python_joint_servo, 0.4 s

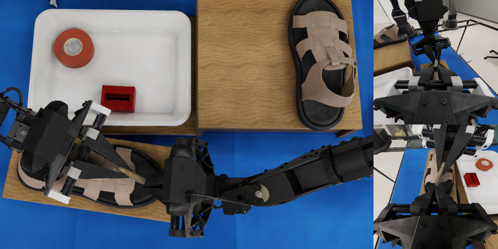R joints 19 20 22 -99 17 114, -121 59 94, 4 80 -59, 100 -5 0, 0. L joints -10 -9 62 22 -33 -14, -101 98 143, -34 -86 -37, -93 37 0, 3. Camera -162 12 777, 21 -2 -98, 1 -100 2
right.servo_j([0.331, 0.345, 0.383, -1.736, 0.297, 1.996])
right.gripper.move(0.000)
left.servo_j([-0.166, -0.164, 1.079, 0.388, -0.576, -0.246])
left.gripper.move(0.003)

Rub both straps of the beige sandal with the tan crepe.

right.servo_j([0.327, 0.350, 0.383, -1.707, 0.299, 1.968])
left.servo_j([-0.258, -0.252, 1.170, 0.268, -0.561, -0.170])
left.gripper.move(0.000)
